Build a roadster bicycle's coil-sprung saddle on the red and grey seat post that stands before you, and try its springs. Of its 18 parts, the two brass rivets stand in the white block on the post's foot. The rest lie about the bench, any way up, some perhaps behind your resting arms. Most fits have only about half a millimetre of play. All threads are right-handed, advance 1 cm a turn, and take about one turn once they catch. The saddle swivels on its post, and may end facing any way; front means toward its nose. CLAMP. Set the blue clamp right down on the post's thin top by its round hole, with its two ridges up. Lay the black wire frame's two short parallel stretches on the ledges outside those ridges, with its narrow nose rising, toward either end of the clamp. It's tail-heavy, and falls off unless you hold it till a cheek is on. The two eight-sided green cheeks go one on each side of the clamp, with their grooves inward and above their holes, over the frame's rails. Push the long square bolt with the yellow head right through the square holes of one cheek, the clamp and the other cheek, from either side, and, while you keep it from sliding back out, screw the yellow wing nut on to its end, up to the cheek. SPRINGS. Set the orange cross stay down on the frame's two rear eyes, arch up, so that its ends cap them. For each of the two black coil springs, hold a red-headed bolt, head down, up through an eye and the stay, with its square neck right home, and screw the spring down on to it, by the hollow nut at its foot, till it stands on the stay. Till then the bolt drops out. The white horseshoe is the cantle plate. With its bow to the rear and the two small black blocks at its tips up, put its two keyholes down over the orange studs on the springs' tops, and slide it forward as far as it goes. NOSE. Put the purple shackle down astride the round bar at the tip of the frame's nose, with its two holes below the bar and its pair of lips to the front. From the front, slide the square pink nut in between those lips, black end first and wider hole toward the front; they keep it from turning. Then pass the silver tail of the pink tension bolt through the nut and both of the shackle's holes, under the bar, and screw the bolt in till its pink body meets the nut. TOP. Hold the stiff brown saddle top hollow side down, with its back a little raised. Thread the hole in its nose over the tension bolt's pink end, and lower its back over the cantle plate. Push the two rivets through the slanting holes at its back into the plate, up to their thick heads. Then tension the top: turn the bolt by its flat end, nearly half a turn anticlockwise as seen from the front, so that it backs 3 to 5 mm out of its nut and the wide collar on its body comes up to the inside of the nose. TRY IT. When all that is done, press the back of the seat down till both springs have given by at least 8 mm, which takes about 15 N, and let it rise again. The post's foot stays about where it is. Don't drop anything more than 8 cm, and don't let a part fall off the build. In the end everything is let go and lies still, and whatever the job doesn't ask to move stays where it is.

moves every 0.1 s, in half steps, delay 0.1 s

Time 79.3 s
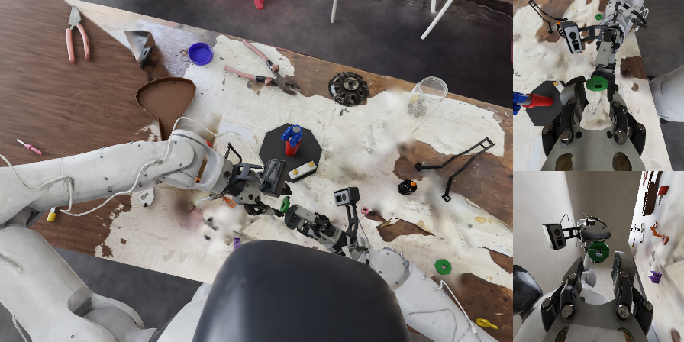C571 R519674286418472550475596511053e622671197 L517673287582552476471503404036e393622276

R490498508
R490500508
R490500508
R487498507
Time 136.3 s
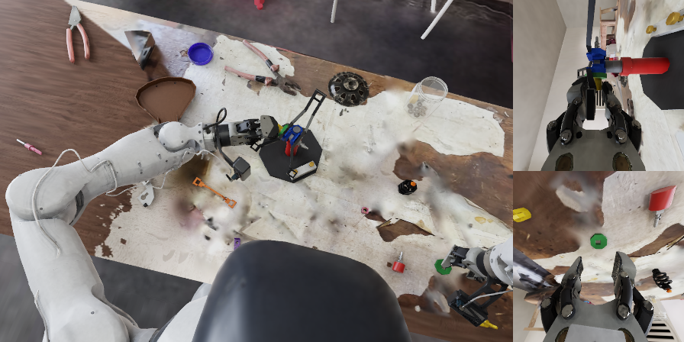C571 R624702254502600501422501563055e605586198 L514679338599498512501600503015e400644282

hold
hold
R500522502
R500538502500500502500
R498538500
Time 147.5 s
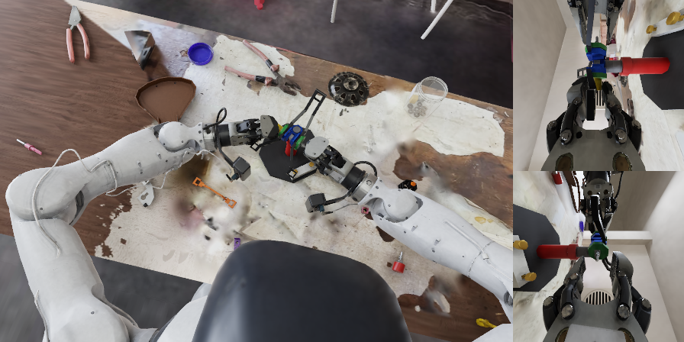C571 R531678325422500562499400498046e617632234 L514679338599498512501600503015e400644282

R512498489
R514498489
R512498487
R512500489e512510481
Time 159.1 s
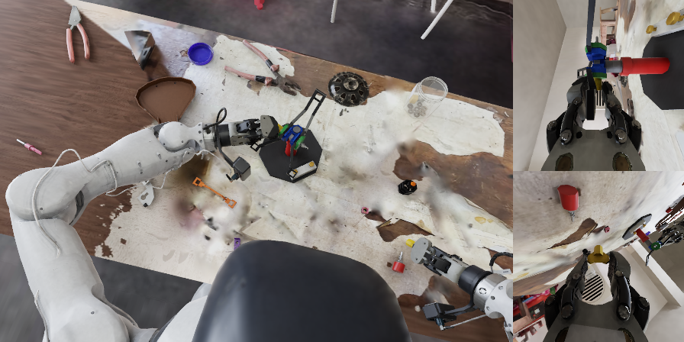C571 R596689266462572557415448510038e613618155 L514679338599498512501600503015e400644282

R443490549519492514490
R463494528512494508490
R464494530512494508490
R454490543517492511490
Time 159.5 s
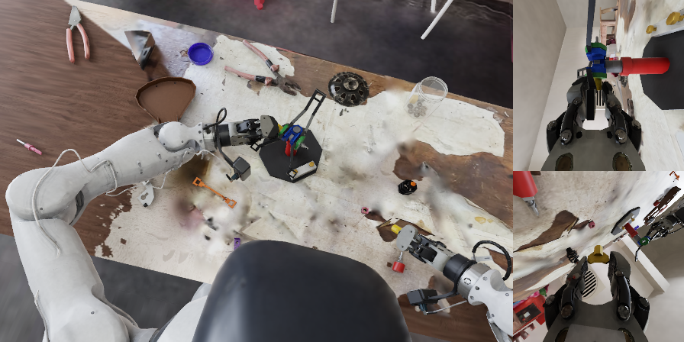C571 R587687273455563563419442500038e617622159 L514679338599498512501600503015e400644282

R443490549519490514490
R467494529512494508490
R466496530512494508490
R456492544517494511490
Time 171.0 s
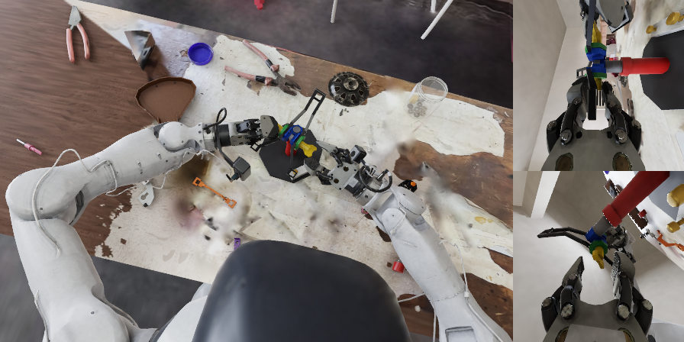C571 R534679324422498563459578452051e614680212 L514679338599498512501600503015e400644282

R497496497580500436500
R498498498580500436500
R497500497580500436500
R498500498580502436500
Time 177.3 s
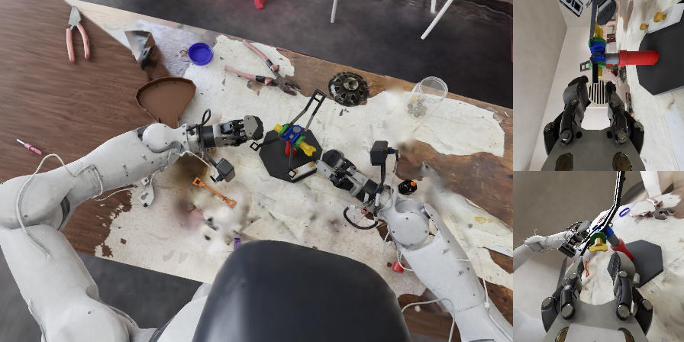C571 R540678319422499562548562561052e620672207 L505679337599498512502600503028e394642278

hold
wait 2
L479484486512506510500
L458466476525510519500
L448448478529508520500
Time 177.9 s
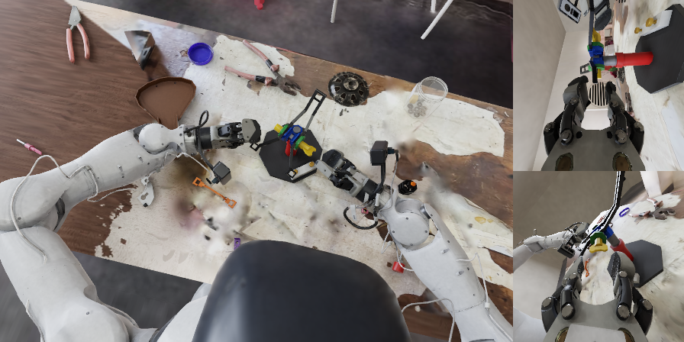C571 R540678319422499562548562561052e620672207 L502678334600502509497600508028e392641276

L452446476529510520500
L451448474527510521500
L450448476529510520500
L450446476529510520500
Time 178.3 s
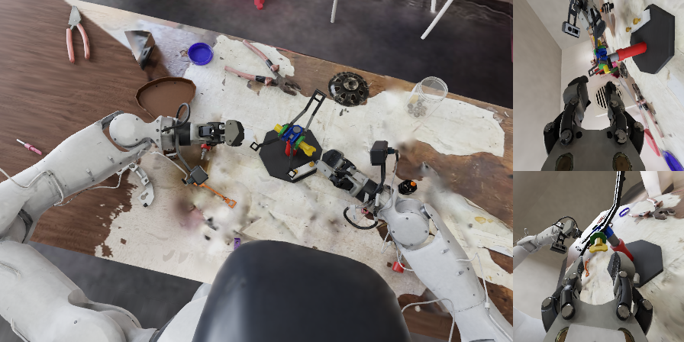C571 R540678319422499562548562561052e620672207 L491670329598517503482594528028e383633267

L450444478529508520500
L452444476529510520500
L452446476529510520500
L452446478531510520500
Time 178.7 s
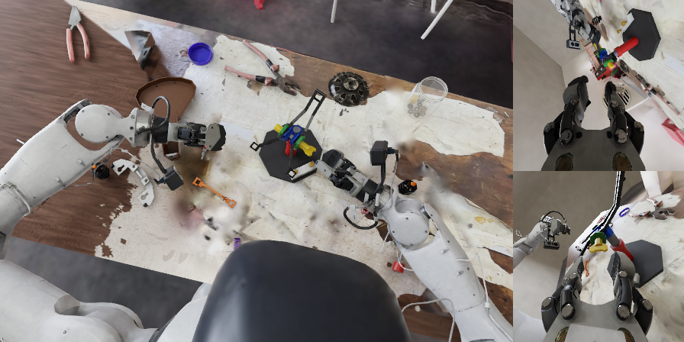C571 R540678319422499562548562561052e620672207 L480661323594533501471583548028e377629258

L450444476531510520500
L452444476529510520500
L452446476529508520500
L473464487519504510500
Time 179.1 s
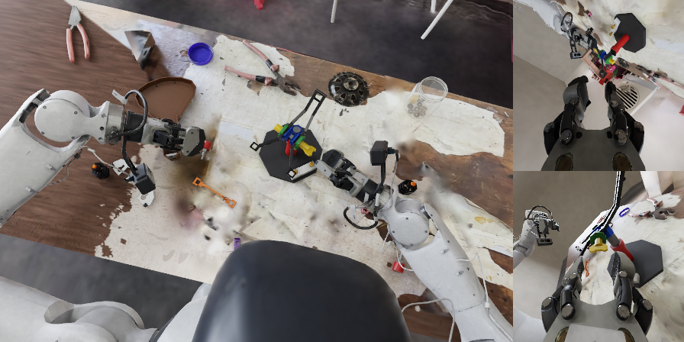C571 R540678319422499562548562561052e620672207 L470651318588547502463566566028e373628250

L493482497506502501500
hold
hold
hold
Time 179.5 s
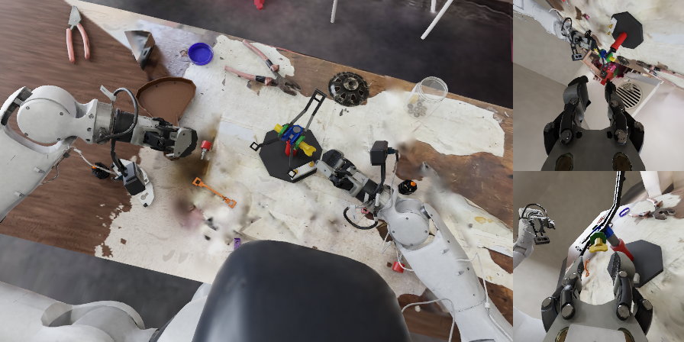C571 R540678319422499562548562561052e620672207 L467648317587549503463562569028e372628248

hold
R482504475499494488469
R465508450497490478469
R463504451496490480480
R463504451495490478500
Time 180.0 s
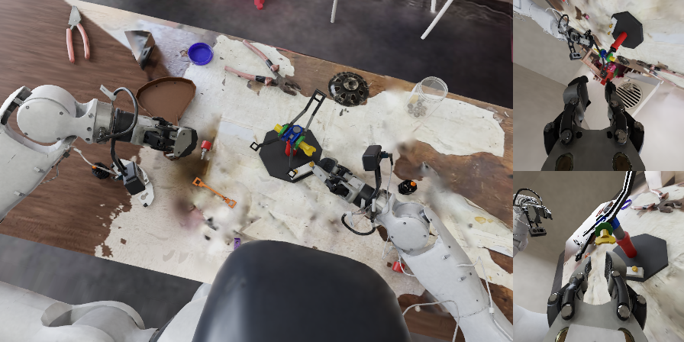C571 R536679314420507560552559562023e622670205 L467648317587549503463561570028e372628248

R459508443496490474500
R463502451497490478500
R461506451495490478500
R456508448496490474500
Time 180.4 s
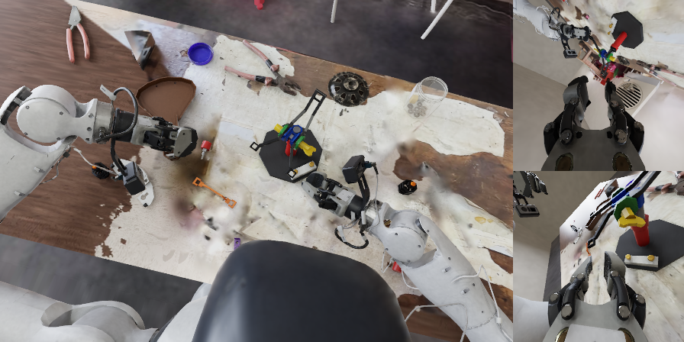C571 R529681304419523554557552564021e623666204 L467648317587549503463561570028e372628248

R460504455498490480500
R455504463497488478500
R446512460494488473500
R452502467498490482500
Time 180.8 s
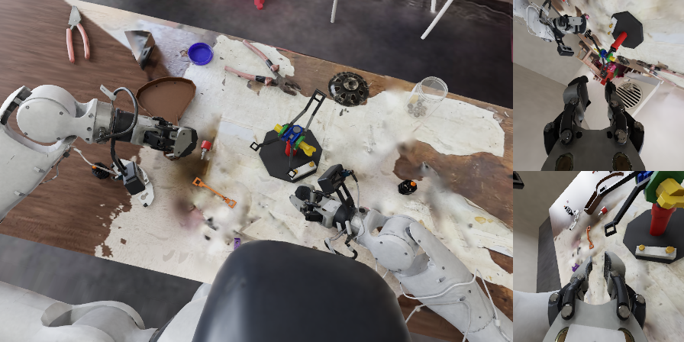C571 R521684296422539548562543565021e623666207 L467648317587549503463561570028e372628248

R449504472498490482500
R441514474495488475500
R446504475498488480500
R445506483498490480500
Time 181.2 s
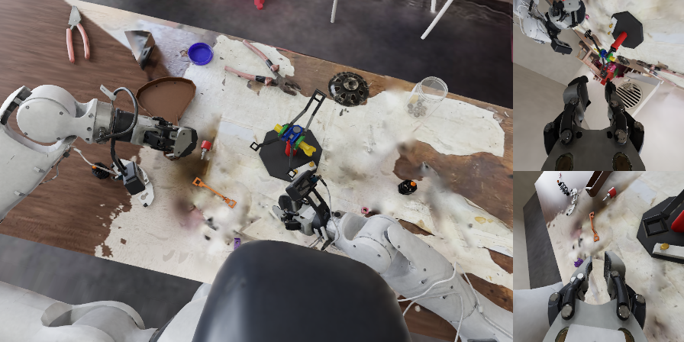C571 R510686290426554541563535569021e618668220 L467648317587549503463561570028e372628248

R435514483495488475500
R442510486498488480500
R442510488498490480500
R438516487495490475500
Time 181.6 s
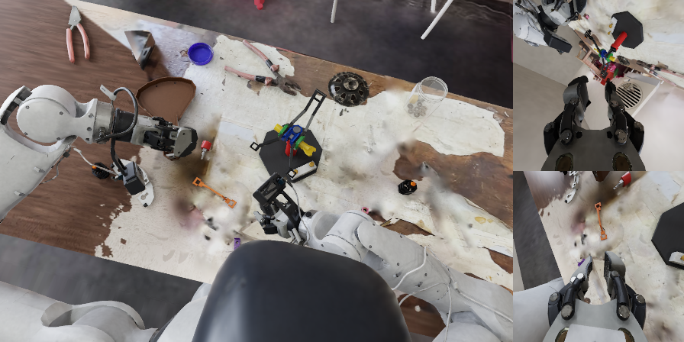C571 R500689288433565535564528572021e610669233 L467648317587549503463561570028e372628248

R442510486497490478500
R444512496497490476500
R436518497496488472500
R453510500498490480500e436474555
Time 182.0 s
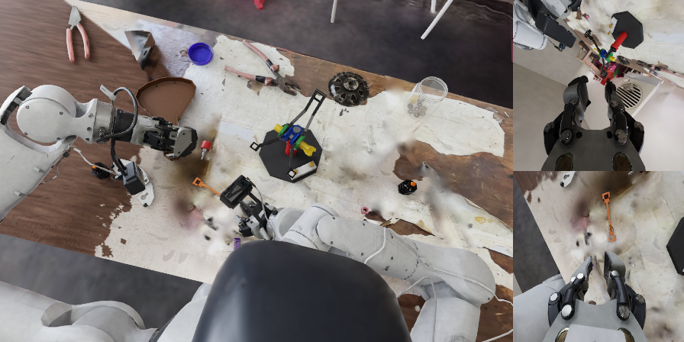C571 R488692286443577528563519575021e598665248 L467648317587549503463561570028e372628248

R460512515497490478500
R455518530493488469500
R455516547495488466500
R469512554496490472500e421428542
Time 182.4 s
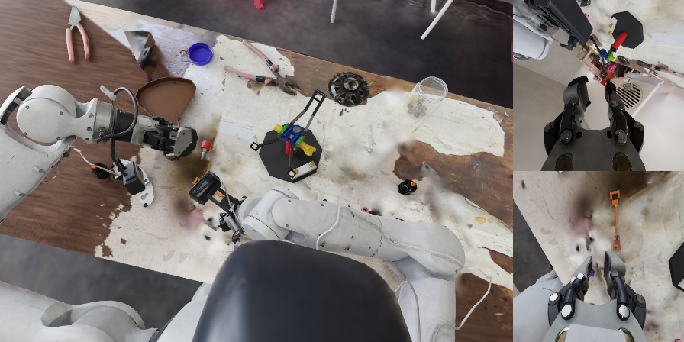C571 R478696290456587521559510580021e582657260 L467648317587549503463561570028e372628248

R480510547497494478500e440432527
R487506544500496482500
R491506533499496486500
R493506526497496488500
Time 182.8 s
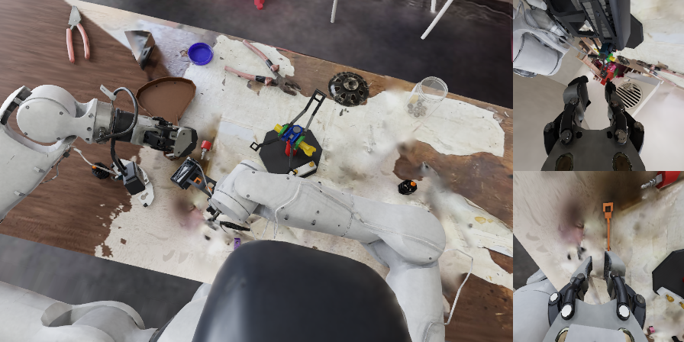C571 R474698299468593517556504583021e569646265 L467648317587549503463561570028e372628248

R494504522498498490500e471456506
R496502517498498492500e477452505
R500500520502498491500
R499502516501498494500
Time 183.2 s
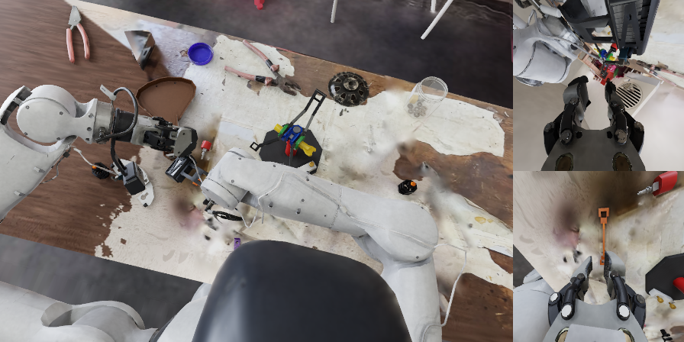C571 R472698303474595515554502584021e563640266 L467648317587549503463561570028e372628248

R497504513499498494500
R497504513498500492500e476470501
R499502506e484472499
R504498507
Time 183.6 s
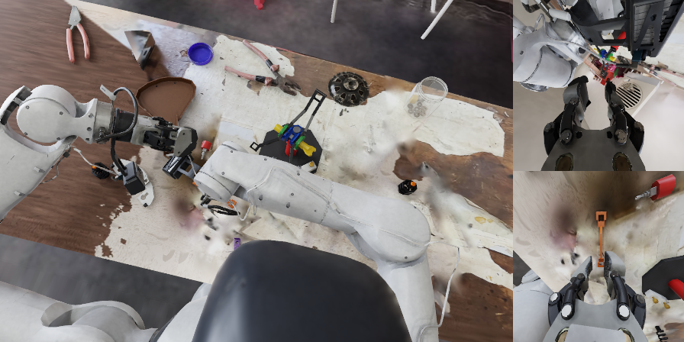C571 R471699305477596514553501585021e559637267 L467648317587549503463561570028e372628248

hold
hold
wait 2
R500522500499498496500
R498538502
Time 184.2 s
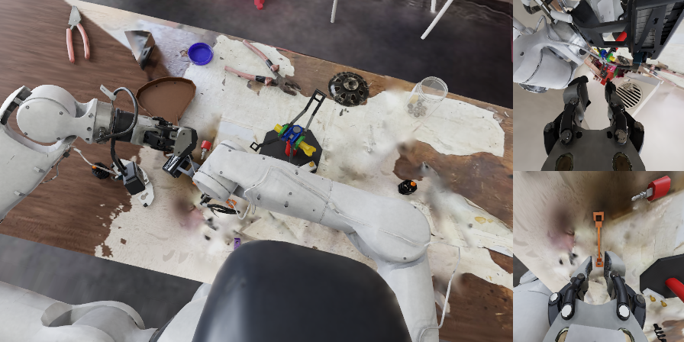C571 R471700306478597514553499585021e558636267 L467648317587549503463561570028e372628248

R498540500499500494500
R498532500e484498499
R496526501e485494499
R501522506502500498500
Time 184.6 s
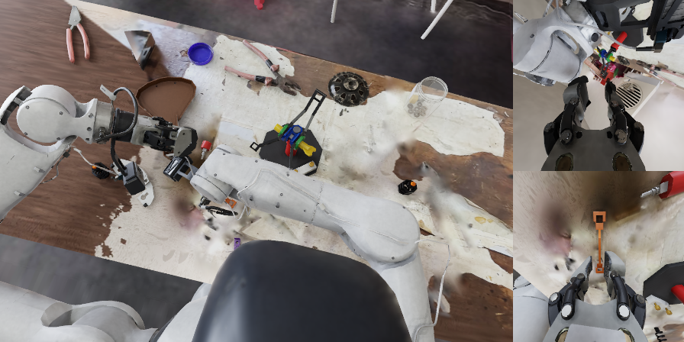C571 R471707306481597513553499585021e555637267 L467648317587549503463561570028e372628248

R501518504
R498510500
R498510500
R498514500
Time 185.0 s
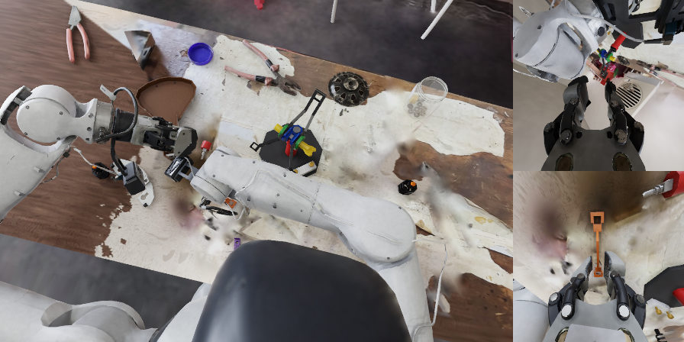C571 R471709307482597514553498585021e554638267 L467648317587549503463561570028e372628248

R498518500
R496516501e490498500
R498508500500500498479e492496500
R502502502502500498479
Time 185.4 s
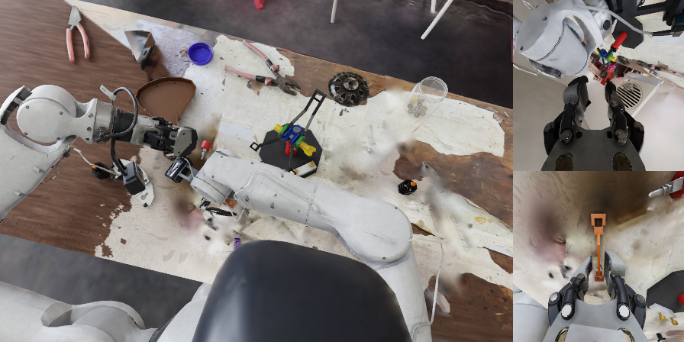C571 R470712307482597514553498585015e553638267 L467648317587549503463561570028e372628248

R500500502500500500491
hold
hold
hold
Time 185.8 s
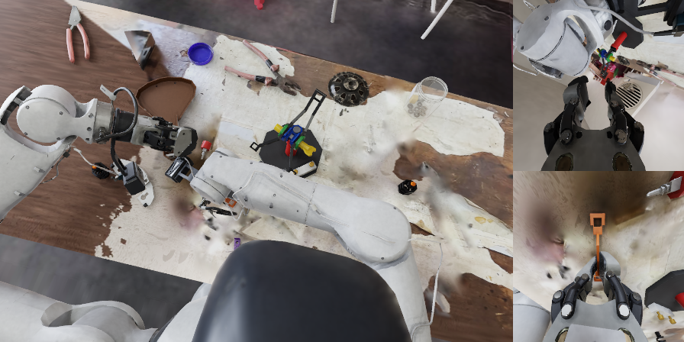C571 R470712307482597514553497585004e553638266 L467648317587549503463561570028e372628248

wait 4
R500470500
R500440500
R500424482
R504428460
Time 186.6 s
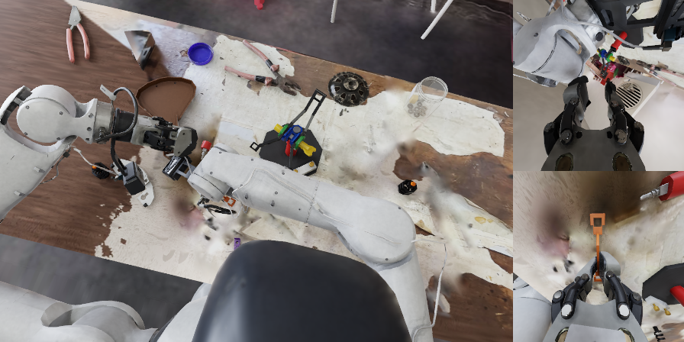C571 R470705306482597513553498585004e554635266 L467648317587549503463561570028e372628248

R508448443500500500497
R511466436
R514474432500500502497e531462493
R509482455e521462493
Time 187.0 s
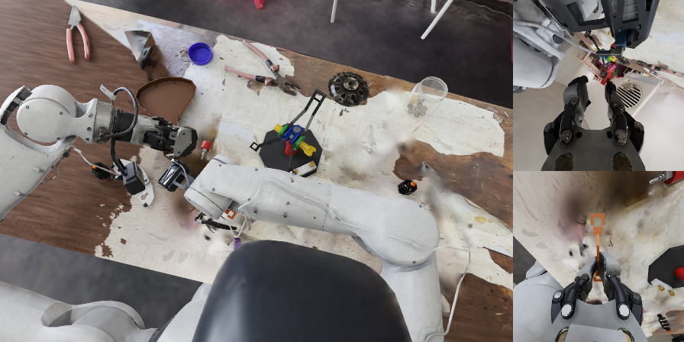C571 R472696294481597513554499584004e559628266 L467648317587549503463561570028e372628248

R537462472502502500497
R563438470502506500497
R578422491
R583422515500502502497
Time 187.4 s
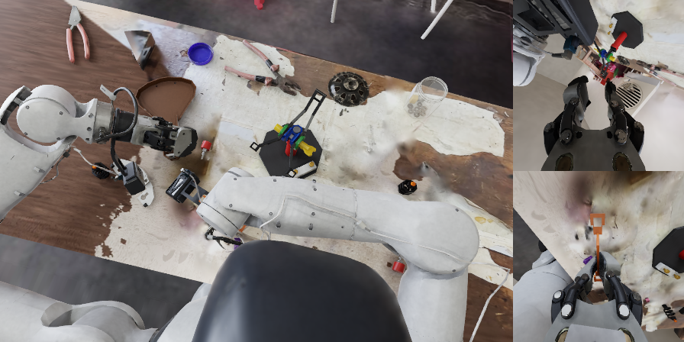C571 R480687287481597513556500583004e569621263 L467648317587549503463561570028e372628248

R584428539501506504497e572450462
R583432552501506504497e559448461
R568450561
R552466562
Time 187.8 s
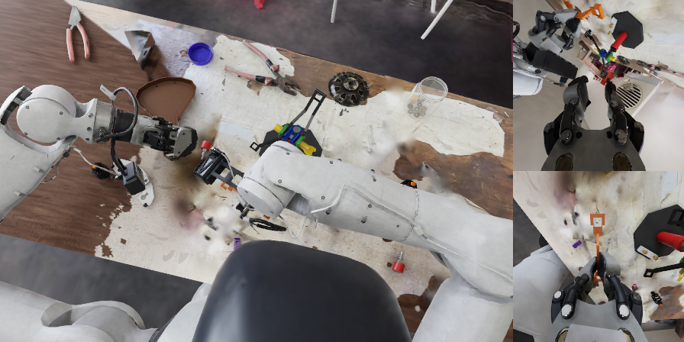C571 R496673294479597513558501582004e582613257 L467648317587549503463561570028e372628248

R543474558500504500497
R529482541e501472485
R526486544e495470487
R530486553502504500497
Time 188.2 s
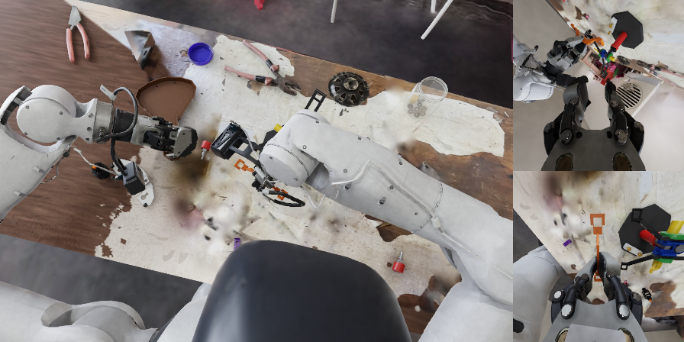C571 R503668304478597513559502581004e584610255 L467648317587549503463561570028e372628248

R528486553502506500497
R521490540
R514494528e487480495
R510508520e490480494
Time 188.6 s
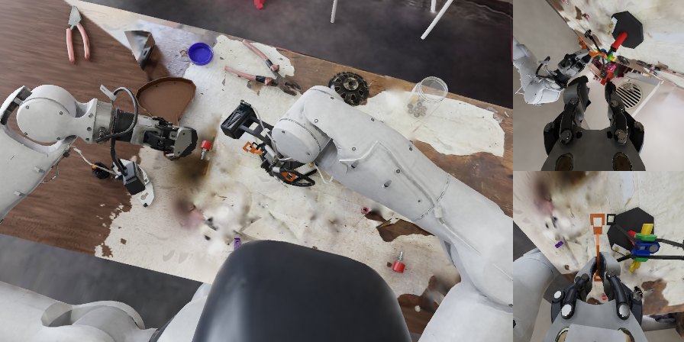C571 R508666313479597514560502580004e583608254 L467648317587549503463561570028e372628248

R512514518
R508516510500502500497
R506514509
R506514509e493488495
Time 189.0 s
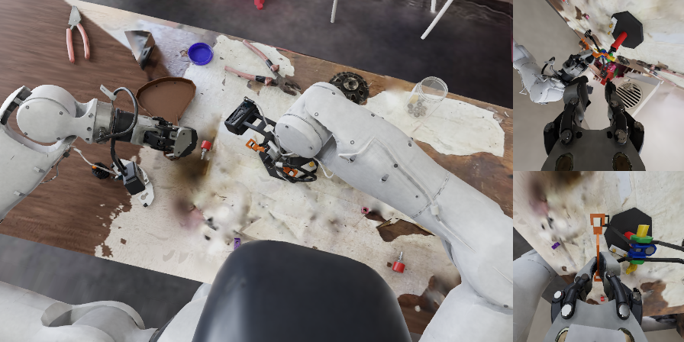C571 R509668315479597514561502580004e582607254 L467648317587549503463561570028e372628248

R506514511e491484496
R508510510
R506508507
R501504504
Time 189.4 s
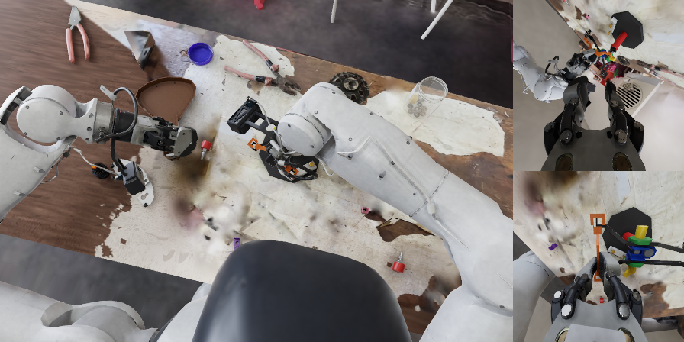C571 R510670317479597514561502579004e581605254 L467648317587549503463561570028e372628248

hold
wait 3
R500506502501502496497
R500512502502502491497
R500514502502502489497
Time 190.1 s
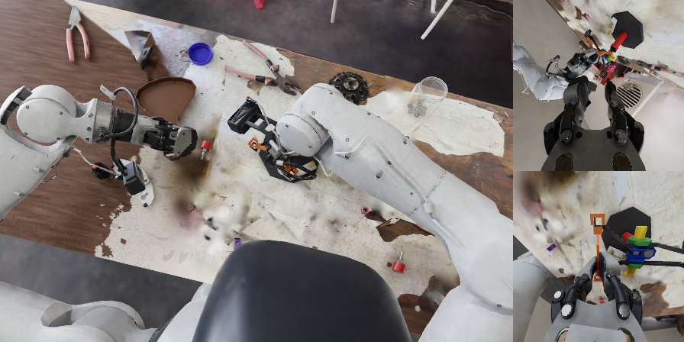C571 R510672318481597515562500579004e580605254 L467648317587549503463561570028e372628248

R500508502501502494497
Re491486496
Re495486495
hold
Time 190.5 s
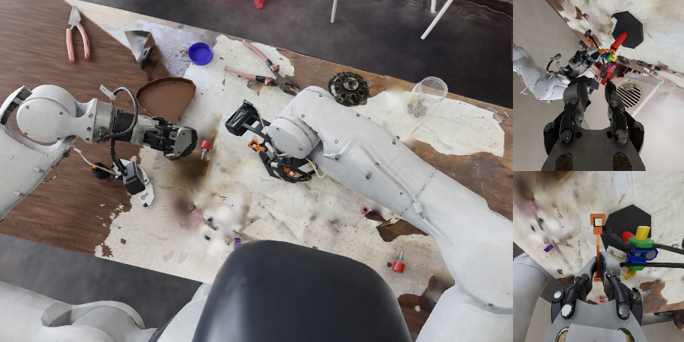C571 R510673318484598515562498578004e578604254 L467648317587549503463561570028e372628248

hold
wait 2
R500500498502500500497
R500502498503500497497
R502504498
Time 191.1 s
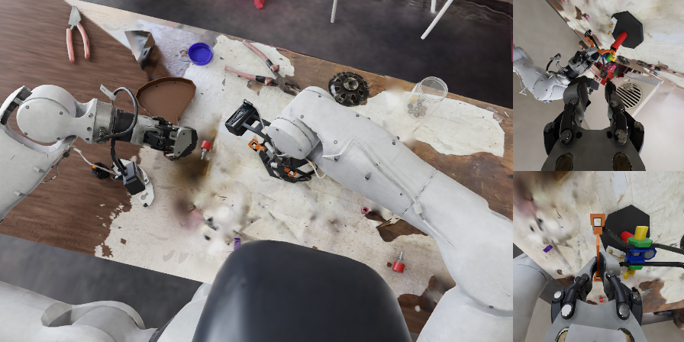C571 R510673318485597516562497578004e577603254 L467648317587549503463561570028e372628248

hold
hold
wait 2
R500504500
R500508500
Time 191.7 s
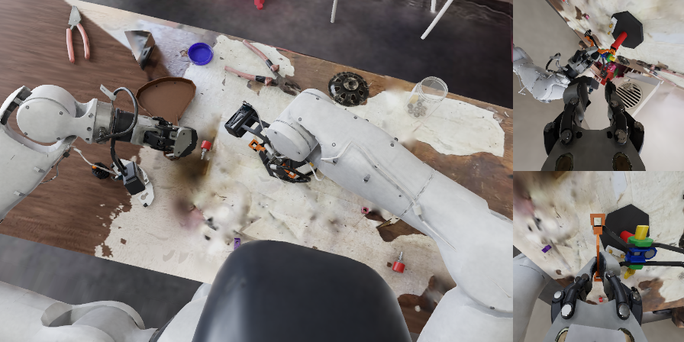C571 R510674318485597517562496578004e577603254 L467648317587549503463561570028e372628248

R500512500
R500514500
R500508500
R502504498
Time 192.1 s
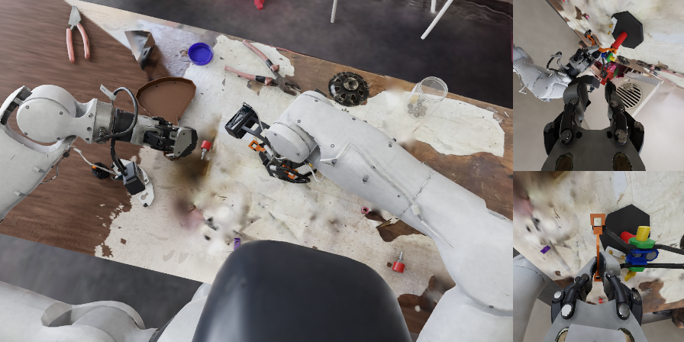C571 R510675318485597517562496578004e577604254 L467648317587549503463561570028e372628248

hold
hold
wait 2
R500502500500500500514
R500502500500500500512
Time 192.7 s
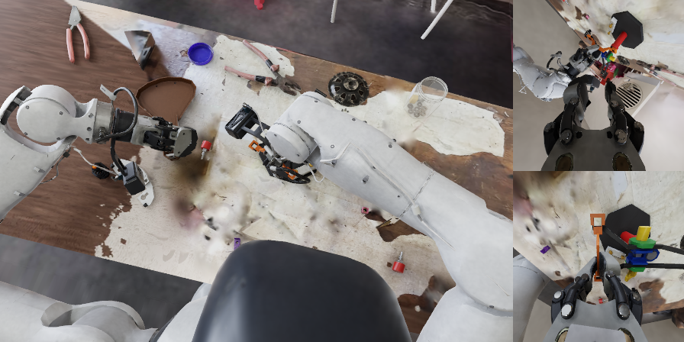C571 R510675318485597517562496578005e577604254 L467648317587549503463561570028e372628248

R500502500500500500509
hold
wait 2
R502480498
R505460495
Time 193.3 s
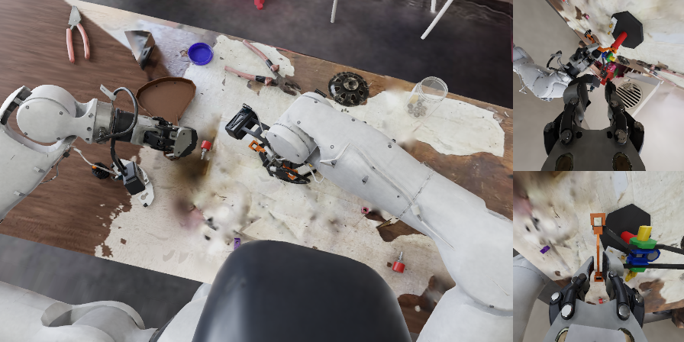C571 R511675317486598517562496578015e577603254 L467648317587549503463561570028e372628248

R505446495
R505446497
R502466500
R500486500
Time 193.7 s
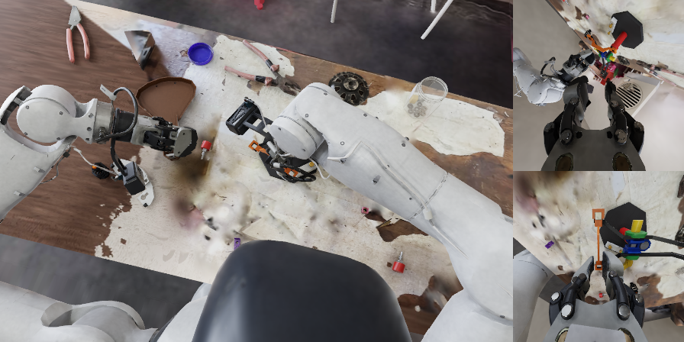C571 R512667316486597517562496578015e578601252 L467648317587549503463561570028e372628248

hold
hold
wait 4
R521508483496510501528 L490492490494494493526
R544518466492520500528 L481486479488488484526
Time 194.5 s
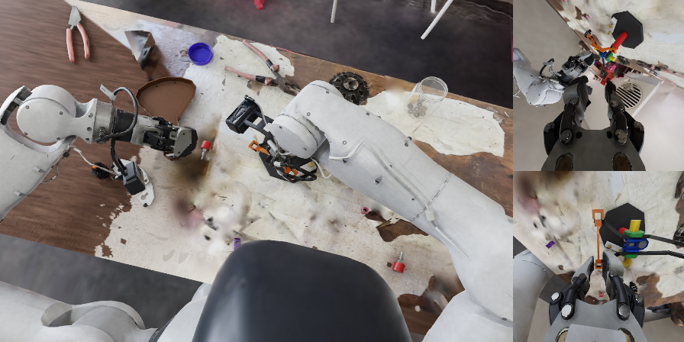C571 R512666316486598517563496577020e579600251 L467648317587549503463562569033e372629247

R555524462489522498517 L477486476488486482517
R555524460489522498500 L478488474486486483500
R557524459491522498500 L478488474484486481500
R555524462491522498500e532486469 L478490474486488483500
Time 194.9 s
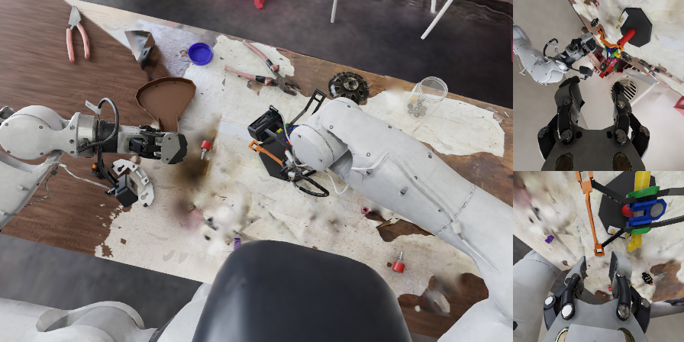C571 R523671308489599512575501566042e587600247 L463644312593537508466573559054e369632238

R553524462489522498500e530486469 L478490474486488483500
R559524461491524496500 L478488474484486481500
R555524462491524498500 L477490476484486483500
R553524460491522498500 L478490476486488483500
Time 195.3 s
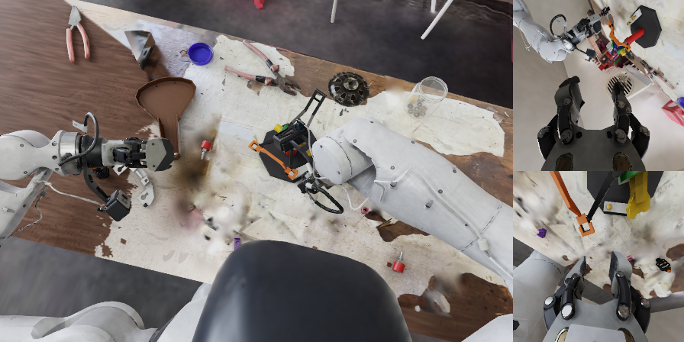C571 R534675300492599507585504552042e594598241 L459641307596526513471583548054e367636227

R555524460491524498500 L478488474486488481500
R553522460492522500500 L478490476484486483500
R553522462490522500500 L478490476484486483500
R555524460489524498500e529500465 L478488474486488481500
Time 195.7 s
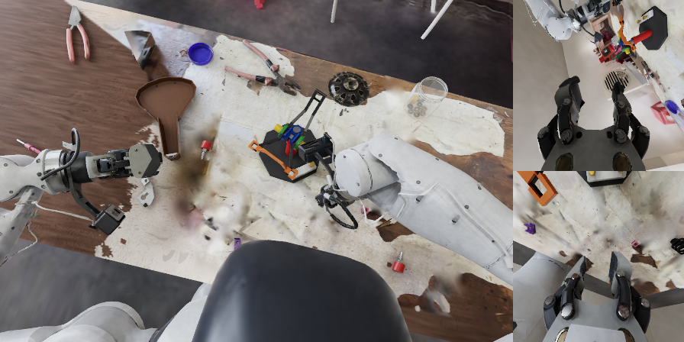C571 R545680291493600501593506537042e602599235 L454638302597514520479591537054e368640215

R555524460489524498500e525498466 L478488476486488483500
R555524462491524498500 L478488476484486483500e513500438
R555524462491524498500 L478486474486486481500e517498435
R553524460491522498500 L478490476486486483500
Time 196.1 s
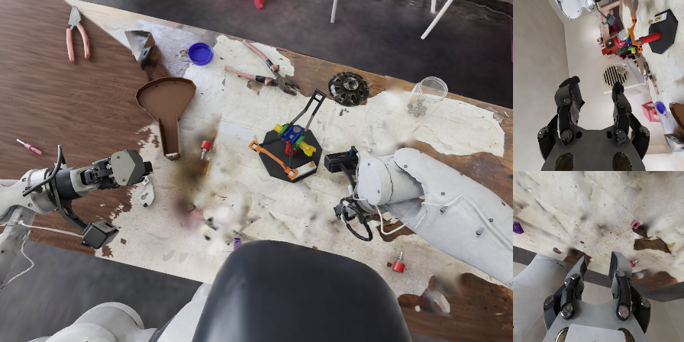C571 R556685283494600495598507520042e608600228 L450635297596503528489596525054e370642204

R555524460491524498500 L472494485484486485500
R556524457489524498500 L468498493483484487500
R553524460489522498500 L467500497483484489500
R553524460491524498500 L465500499484482491500
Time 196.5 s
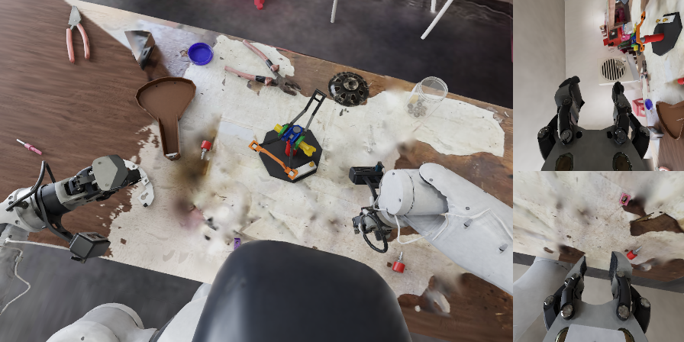C571 R567690275494599489600506503042e614603220 L444633294592497538498599514054e374643193

R554524458491524498500 L462502502482480494500
R553522460490524500500e516502460 L464502502482482494500
R553522460490524500500e510500461 L466502503482482494500
R557524461491524498500 L464502504480480494500e521478463
